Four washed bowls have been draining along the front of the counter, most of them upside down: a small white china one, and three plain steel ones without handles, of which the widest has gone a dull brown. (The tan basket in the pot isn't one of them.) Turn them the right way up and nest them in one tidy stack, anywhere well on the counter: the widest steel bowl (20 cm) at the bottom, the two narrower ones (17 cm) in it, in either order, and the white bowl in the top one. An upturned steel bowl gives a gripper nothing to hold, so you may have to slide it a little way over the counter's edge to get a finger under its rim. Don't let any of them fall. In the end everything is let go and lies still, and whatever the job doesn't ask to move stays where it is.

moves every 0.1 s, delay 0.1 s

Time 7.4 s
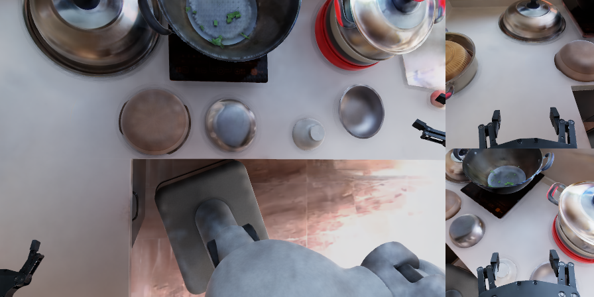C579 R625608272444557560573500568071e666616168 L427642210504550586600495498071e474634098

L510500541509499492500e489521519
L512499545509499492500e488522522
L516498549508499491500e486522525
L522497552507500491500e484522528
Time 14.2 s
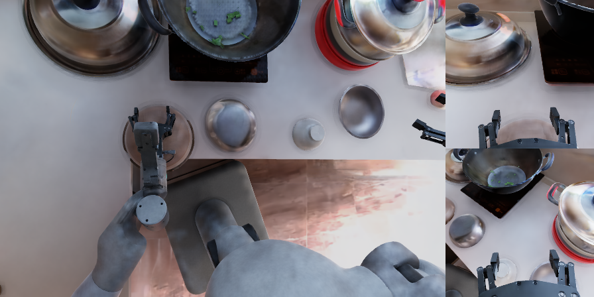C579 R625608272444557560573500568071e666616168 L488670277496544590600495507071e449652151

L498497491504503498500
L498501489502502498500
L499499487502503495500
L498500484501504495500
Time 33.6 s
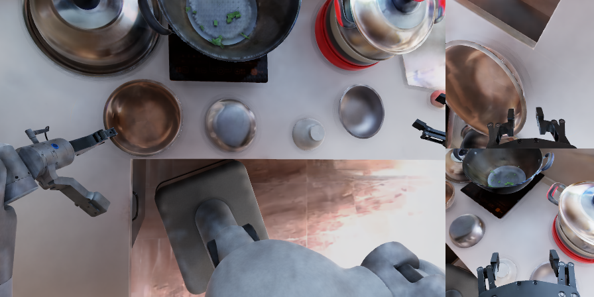C579 R625608272444557560573500568071e666616168 L460674259535590525420543458031e427613166

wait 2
L495494498500498499500e499496495
L482479493501492496500e496488483
L466461487503486492500e494480468
L458451484504483490500e496477460
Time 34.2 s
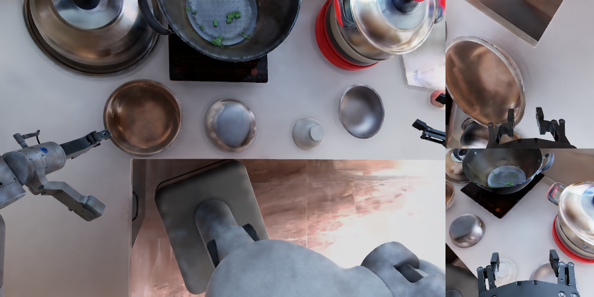C579 R625608272444557560573500568071e666616168 L457668257538588528426547453031e427610162

L461452484505484491500e499480462
L473466489504488495500e500487473
L487485495502494498500e501494488
L498496499
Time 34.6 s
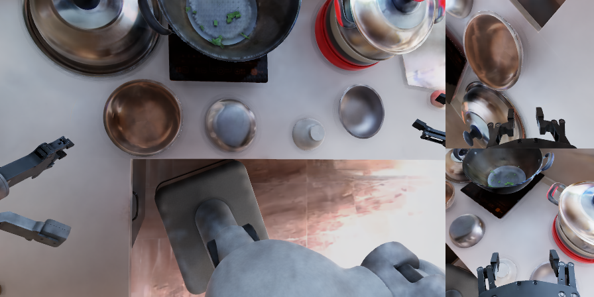C579 R625608272444557560573500568071e666616168 L444653252541582540441557443031e426603150

hold
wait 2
R503504501500500499500e499501499
R510516505501501496500e497502495
R520533508501502492500e495504490
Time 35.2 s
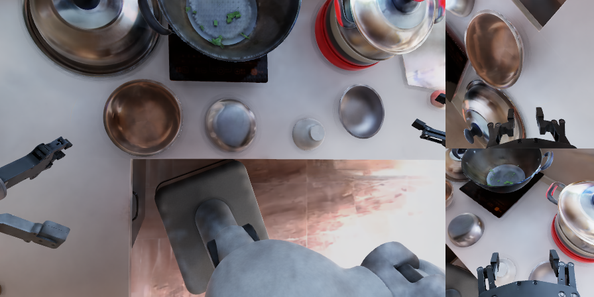C579 R627609272445558560573498568071e665617167 L444652252541582540441557443031e426603149

R527549507501501488500e492506485
R529562503500499485500e490508482
R528572496498497483500e488508480
R524577488497494483500e486508479
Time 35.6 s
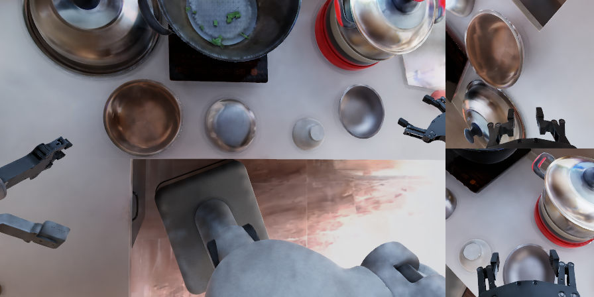C579 R638630275458567562571482568071e662619161 L444652252541582540441557443031e426603149

R517578480496491483500e485508479
R510576474495489485500e484508480
R502569472495487488500e485507483
R497558472495488491500e487506486
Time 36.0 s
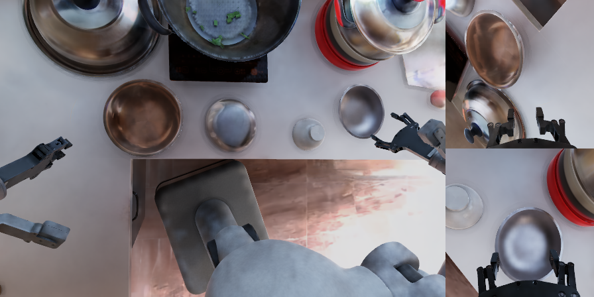C579 R645660267468579553554469578071e656622154 L444652252541582540441557443031e426603149

R495543476496490493500e490504489
R496526485497494496500e494502493
R497510493499497499500e498501498
R499502498
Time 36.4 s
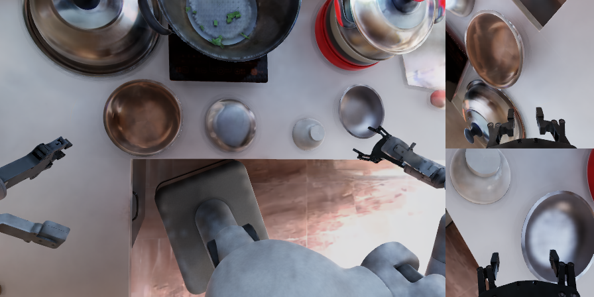C579 R644675259470584545542469585071e653624150 L444652252541582540441558443031e426603149

hold
hold
hold
R497511507e504502506
R491532520e511505518
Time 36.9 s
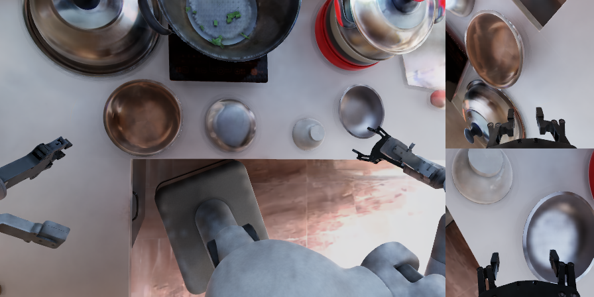C579 R644676260470584545541468586071e653624150 L444652252541582540441558443031e426603149

R488537523e513506522
R491521511e507503513
R497506503
hold
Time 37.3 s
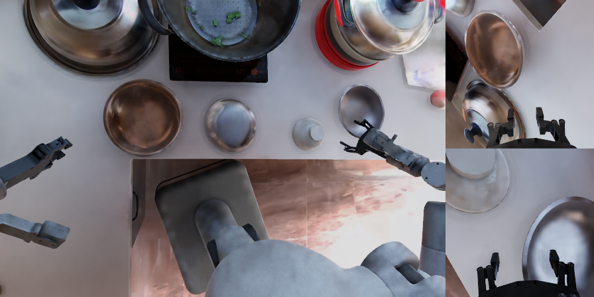C579 R641686265469584545541469586071e656625155 L444652252541582540441558443031e426603149

hold
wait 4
R500500500500500500460
R500500500500500500460
R500500500500500500460
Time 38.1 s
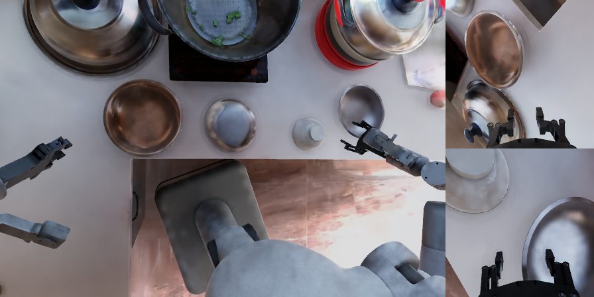C579 R641686266469584545541469586050e656625155 L444652252541582540441558443031e426603149

R500500500500500500460
R500500500500500500471
R500500500500500500487
R500501498499500500494
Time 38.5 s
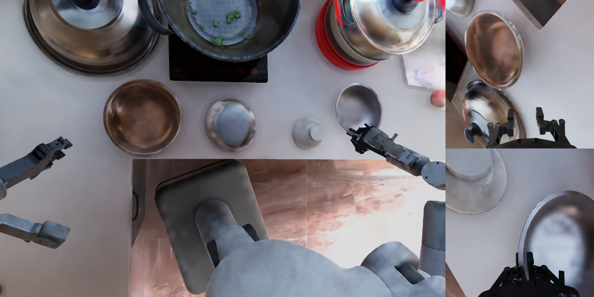C579 R641686266470583546541468585006e656626156 L444652252541582540441558443031e426603149

R500501498499500500494
R500501498499500500494
R500501498
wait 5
R499487500e503494500
R495456501500501500494e508482499
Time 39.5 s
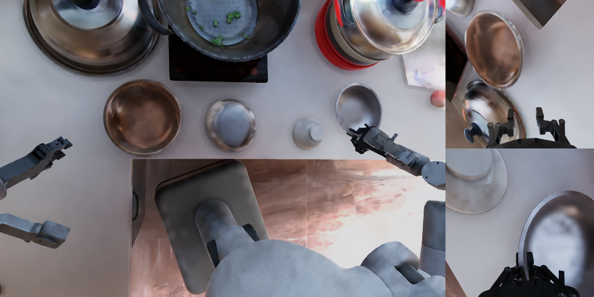C579 R641685266469584545541469586006e656625156 L444652252541582540441558443031e426603149

R487434502e511473499
R484442502503498498496e509477500
R491472501502498498496e505489501
R499491503
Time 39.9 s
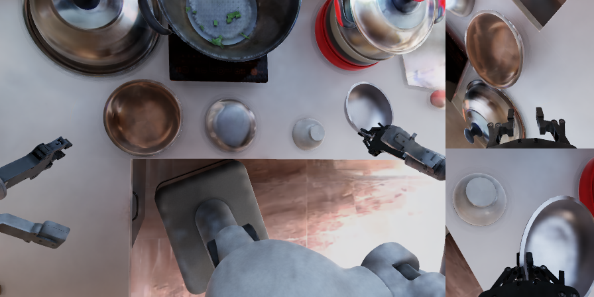C579 R636666265469584544541470586005e659617155 L444652252541582540441558443031e426603149

R501497504
R500497504
R500497503
R500497503
R501497503
R500498502
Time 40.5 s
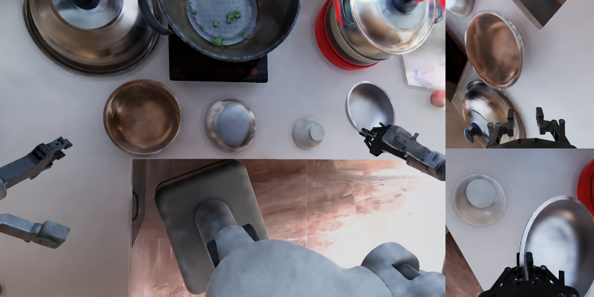C579 R636666265470584545542470586005e660617155 L444652252541582540441558443031e426603149

hold
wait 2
R494500502501498501496e501502503
R480500506502493503496e503507509
R459500510503485505496e505514518
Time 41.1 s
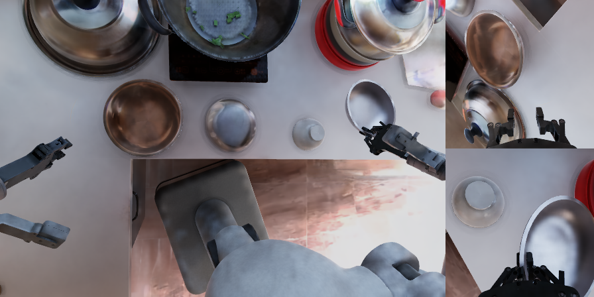C579 R634665266468583545540468586005e660618157 L444652252541582540441558443031e426603149

R440498512505478507496e507519527
R426494511508473508496e507522535
R416489506509468508496e507522542
R412485499511464507496e507520549
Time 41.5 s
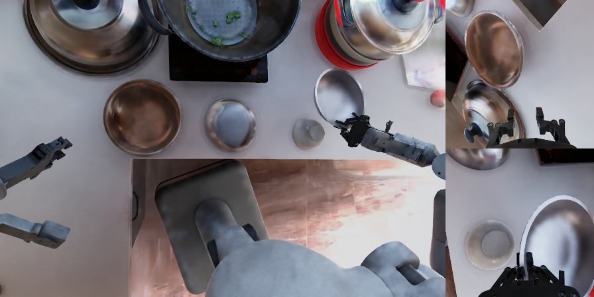C579 R609664270446575538513463592005e663624168 L444652252541582540441558443031e426603149

R414482491513461505496e505515554
R422482482513460503496e504509556
R433483475514460500496e503501556
R447487472514462498496e502494553
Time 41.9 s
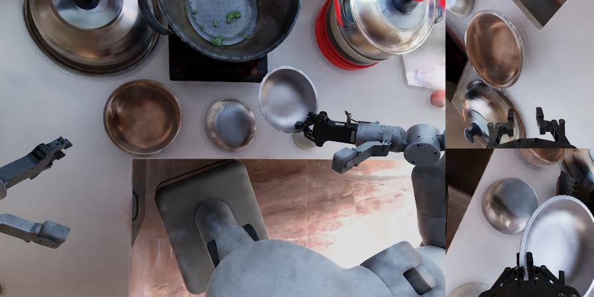C579 R576657266427567514467447578005e665629189 L444652252541582540441558443031e426603149

R461492470514464496496e501489549
R474497472513468494496e500484543
R486501476512472493496e500481536
R495503481510476493496e500480529
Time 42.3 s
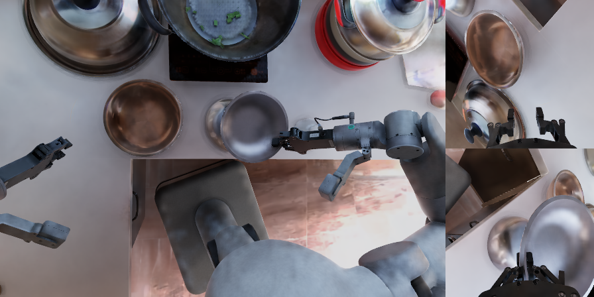C579 R562655254430571491433439542005e666625207 L444652252541582540441558443031e426603149

R500505486508481493496e500482522
R503504491506487495496e500486515
R503502495503493497496e500492507
R501501498501498498496e500497503
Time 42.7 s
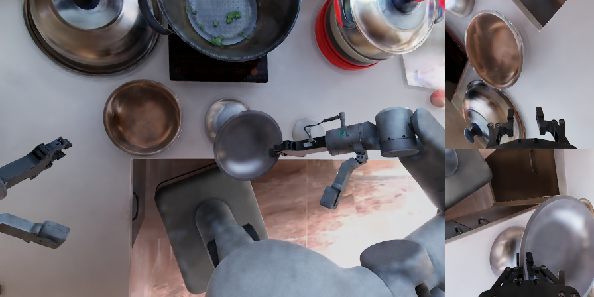C579 R562656249439578483421442518005e666618215 L444652252541582540441558443031e426603149

hold
hold
hold
hold
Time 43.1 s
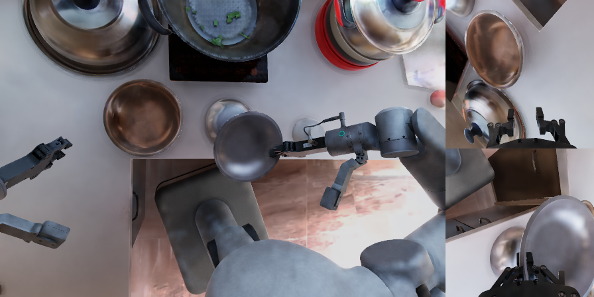C579 R562656248440578483420443517005e666618216 L444652252541582540441558443031e426603149

R499501501499501500496e499502500
R494501506498504502496e497508502
R487501513495509504496e493516504
R479501517492513505496e488523507
R471500520491515506496e482528512
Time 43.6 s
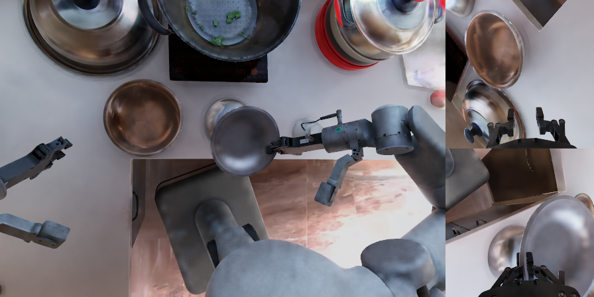C579 R558657252437576484423442527005e664622217 L444652252541582540441558443031e426603149

R463499521489515507496e476531517
R455500520488514506496e470531524
R448500517487512504496e463528531
R441498510487510502496e456523536
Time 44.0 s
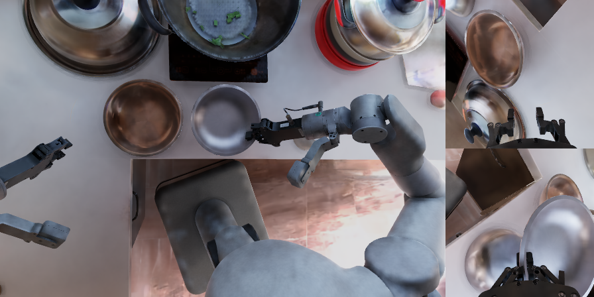C579 R544658260429569487436444552005e654633225 L444652252541582540441558443031e426603149

R436497505489508500496e451516540
R434497499492505497496e448508542
R437498494495504494496e445498542
R441499491498503492496e446490540
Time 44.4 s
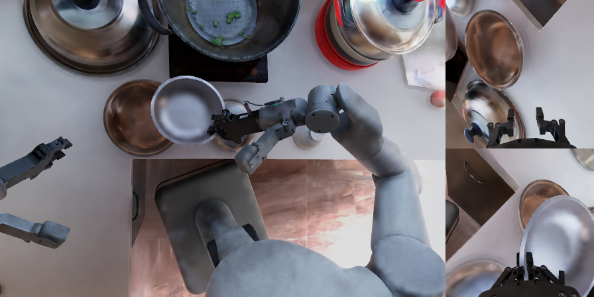C579 R519659262429569486442455568005e635639240 L444652252541582540441558443031e426603149

R449500489501502490496e448483536
R457501491503502489496e451478531
R466501493505502490496e457476525
R475502497506502491496e465477519
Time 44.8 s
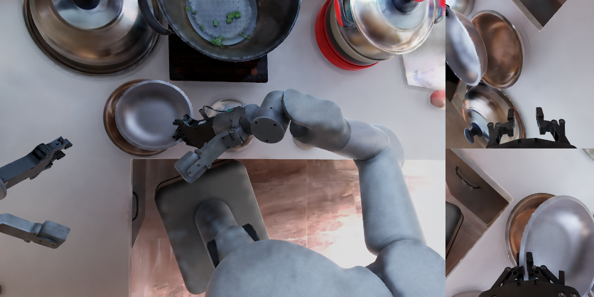C579 R500660258440579489439463571005e616633253 L444652252541582540441558443031e426603149

R483502499506501493496e474482513
R489501500504501496496e484488507
R495500499e493495503
hold
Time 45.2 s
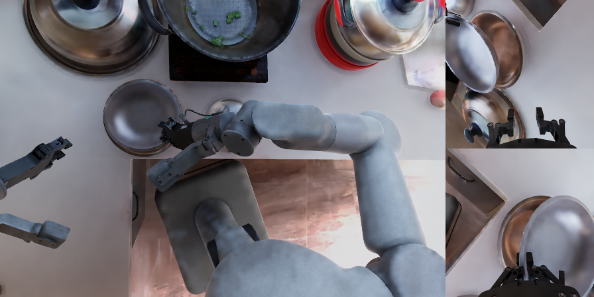C579 R495661258446584495438464570005e607627258 L444652252541582540441558443031e426603149

hold
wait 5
R499518502e501506497
R498551503e505518491
R501563499500500499496e506522488
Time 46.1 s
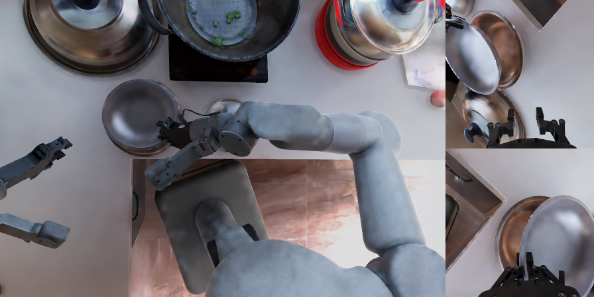C579 R493665259445584496438463569005e607628258 L444652252541582540442558443031e426603149

R504540497e504513493
R502511498
hold
hold
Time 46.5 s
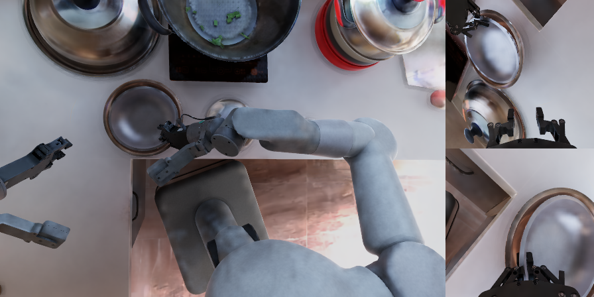C579 R494678258447584496438464569005e608632255 L444652252541582540442558443031e426603149

hold
R501499501500500500517
R502499501500500500517
R504495501500500500514
R505492500
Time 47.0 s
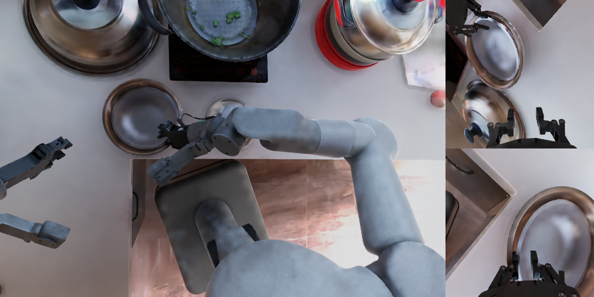C579 R494678259447585496438464569018e609632256 L444652252541582540442558443031e426603149

R504488500
R503486501e503486507
R502484501e502484508
R502485502
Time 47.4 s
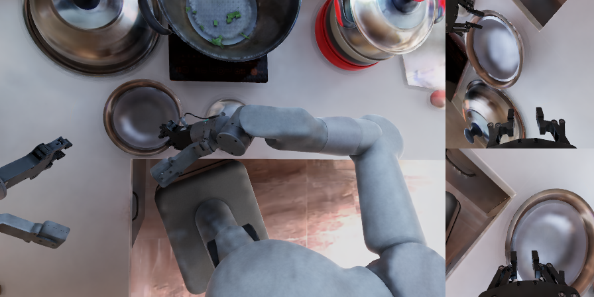C579 R495673258446584496438464570020e610629257 L444652252541582540442558443031e426603149

R501491500
R500490500
R500487500
R500489500e500487505
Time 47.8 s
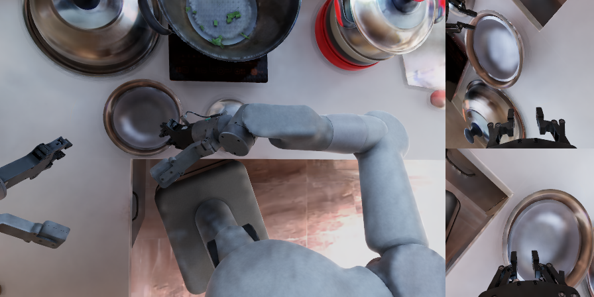C579 R496669259447585496438464569020e610626258 L444652252541582540442558443031e426603149

R500495500e500490504
R502500502
hold
hold
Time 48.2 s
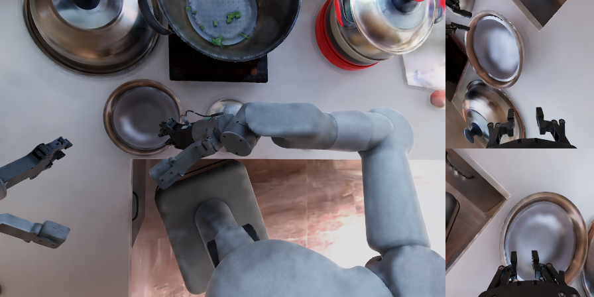C579 R495666259446584496438463569020e611623259 L444652252541582540442558443031e426603149

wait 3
R500499499499501501500e501501499
R501497499495505504500e508506496
R504494500490510508500e518514491
R509492504486516510500e527519485
R516492508483520511500e535522480
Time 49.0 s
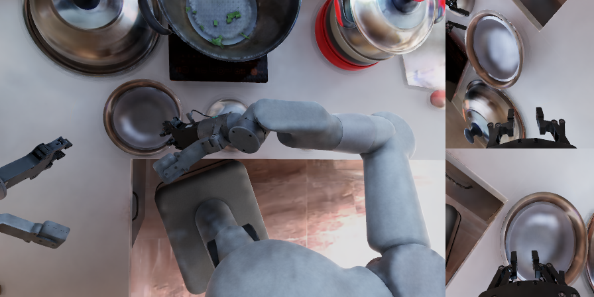C579 R496664259440580494448466579020e616626257 L444652252541582540442558443031e426603149

R524494514483523511500e541521475
R534498519484526509500e545519470
R544503520485528505500e546514467
R551508519486527502500e545508465
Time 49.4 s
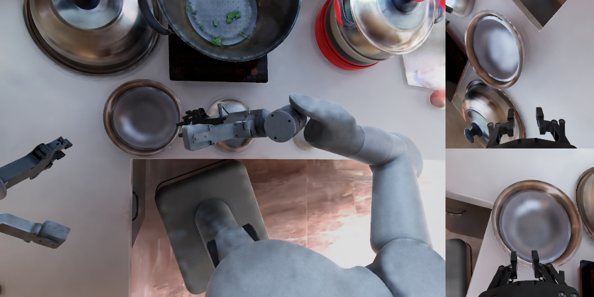C579 R507662265428569500483482597020e631633247 L444652252541582540442558443031e426603149

R554511515488524499500e542502466
R555514511491521496500e538496469
R551514506493518494500e532492473
R544513501495514493500e525491478
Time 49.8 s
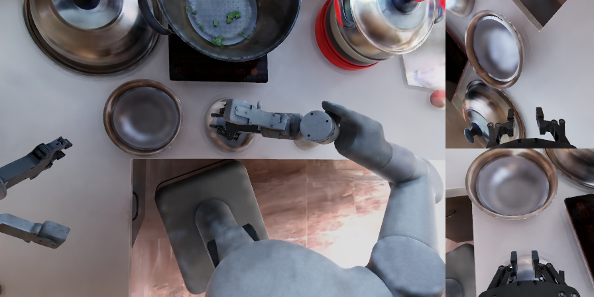C579 R528666270431571513516497599020e647634234 L444652252541582540442558443031e426603149

R533509499497509494500e518492484
R520505498498505497500e511495490
R508502500e505498496
hold
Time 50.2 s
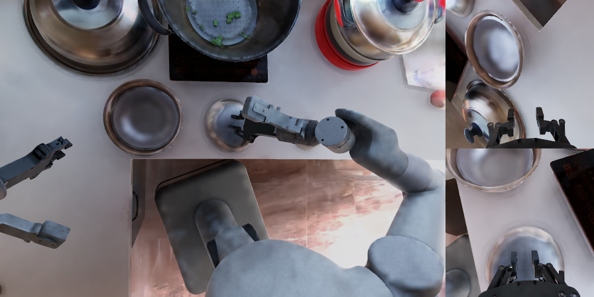C579 R540669270438577517527500596020e653631228 L444652252541582540442558443031e426603149

hold
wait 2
R494502505501501502500e495507500
R479510515502505506500e484525497
R462520523503508511500e469544492
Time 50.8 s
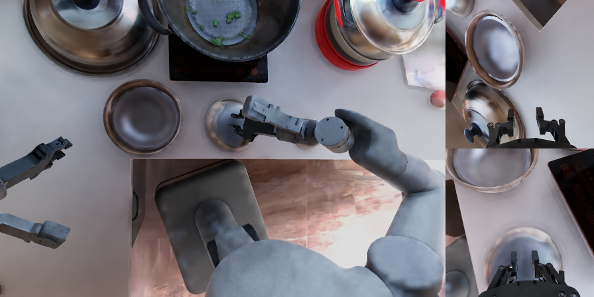C579 R538670272437575520529499596020e652634227 L444652252541582540442558443031e426603149

R454528521502509512500e461551485
R457529513501509510500e461546481
R470521505500506507500e472530484
R486510499499502504500e488513492
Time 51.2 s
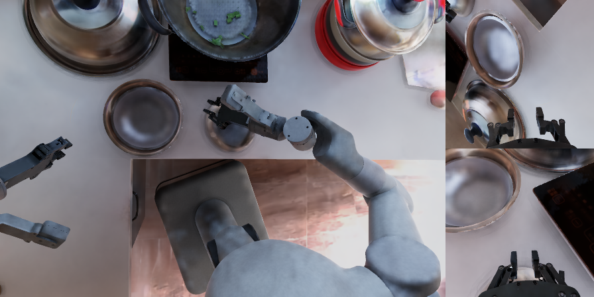C579 R523679281430564532541498591020e639650223 L444652252541582540442558443031e426603149

R496503499
hold
hold
hold
R502505497500500500540
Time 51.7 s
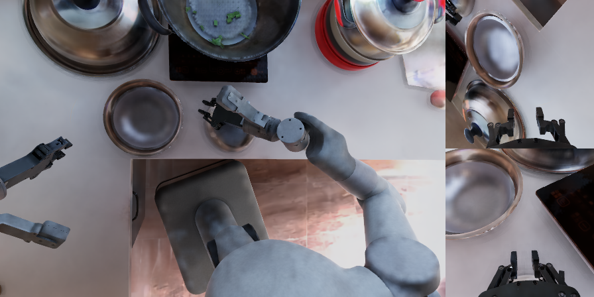C579 R521681281429563533542500591020e637653221 L444652252541582540442558443031e426603149

R506510496500501500540
R507511495499501499538
R509507494499500499519
R511503493500500500508
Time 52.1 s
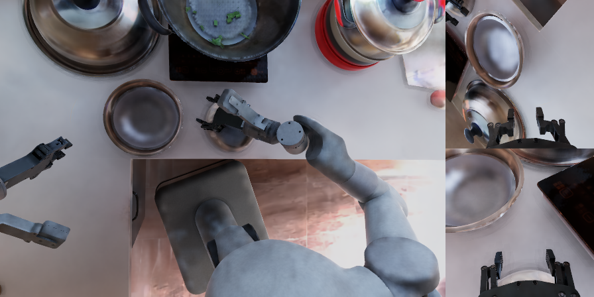C579 R522684279430563533542500591065e639653219 L444652252541582540442558443031e426603149

R511503494
R511502492
R512500492e515490496
R510500493e513490497
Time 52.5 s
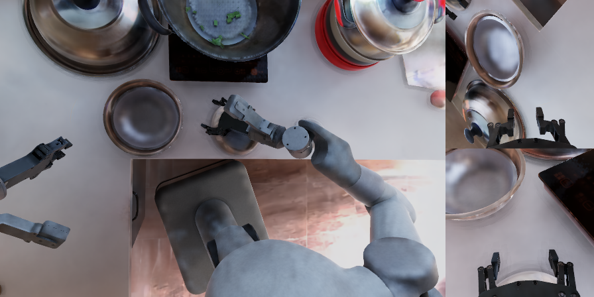C579 R526684277429563533542501591069e643651216 L444652252541582540442558443031e426603149

R511501493
R511501491
R511501493
R511501493
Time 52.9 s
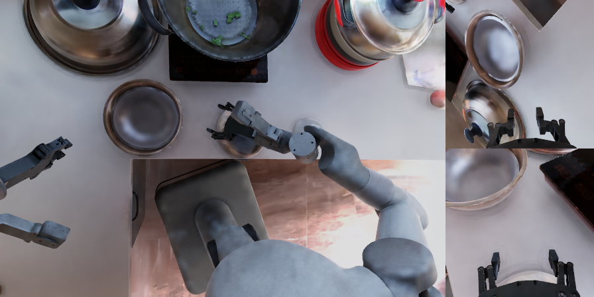C579 R530684273429563533542500591069e648647214 L444652252541582540442558443031e426603149

R512501492
R511501492
R511501492
R512500492
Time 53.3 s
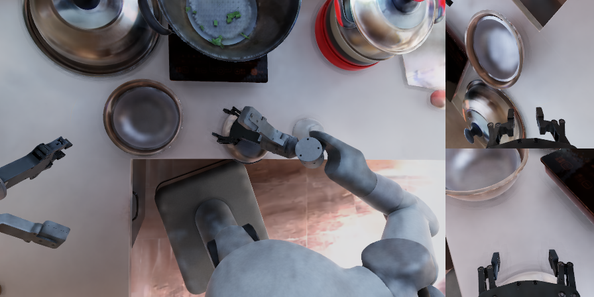C579 R534684270429563533542500591069e652644211 L444652252541582540442558443031e426603149

R511500493
R511501492
R511501492
R510501492
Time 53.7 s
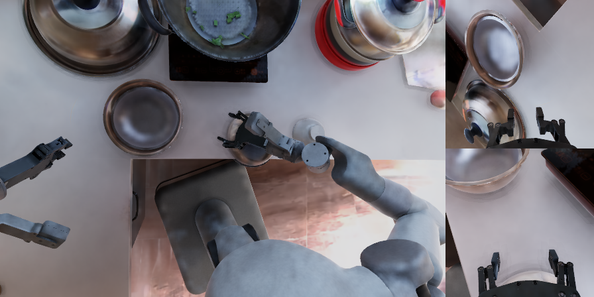C579 R538684267429563533542500591069e656640208 L444652252541582540442558443031e426603149

R511501492
R512500491
R511501493
R511501493
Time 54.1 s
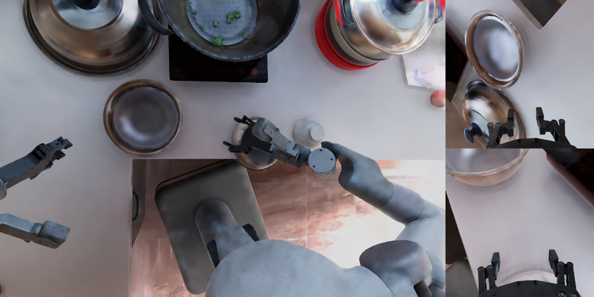C579 R542684264429563533542500591069e660636206 L444652252541582540442558443031e426603149

R511501492
R510501492
R505495495501498503500
R501488498503496507500
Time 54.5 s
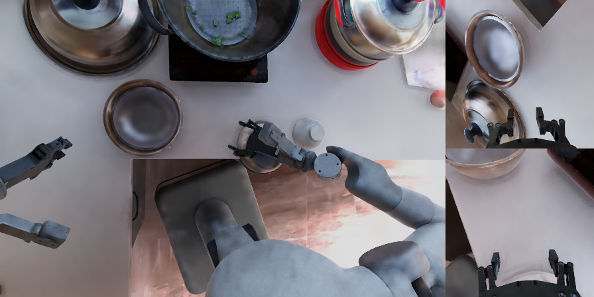C579 R545683262428561533542501591069e664630204 L444652252541582540442558443032e426603149

R501490500503496506500
R502491501502496506500
R500488501503496508500
R501491501503497506500
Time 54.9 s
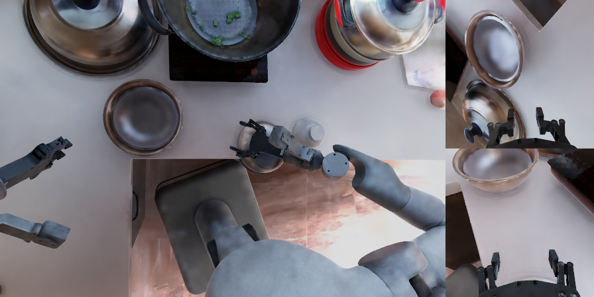C579 R545678261420552531536501593069e666625203 L444652252541582540442558443032e426603149

R501491500502497506500
R500487501503496508500
R501491501503497506500
R502498501
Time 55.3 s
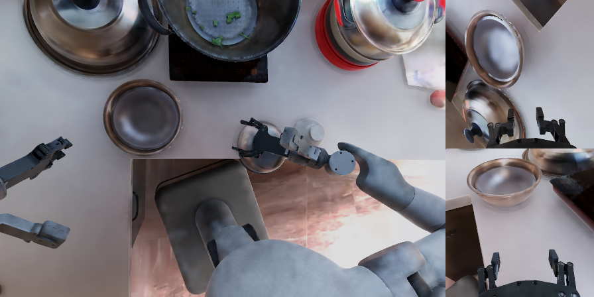C579 R544673261414542528531501595069e668622202 L444652252541582540442558443032e426603149

hold
hold
hold
R499499495497500503500e500502497
R496498482489500510500e499506487
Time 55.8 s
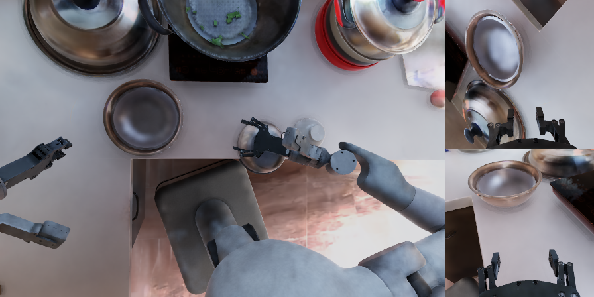C579 R545673261413540528531501595069e668622201 L444652252541582540442558443032e426603149

R495494468481501520500e498512472
R500488462475505529500e497513457
R512482466473510534500e495509444
R530480477475516536500e492501435
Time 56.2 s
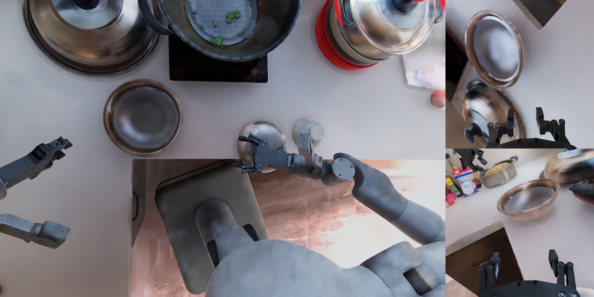C579 R543667249404516523527537589069e667625189 L444652252541582540442558443032e426603149

R549482488480523534500e489491431
R566489493486529527500e486481432
R574496492491531519500e484473437
R571501489494529511500e483471448
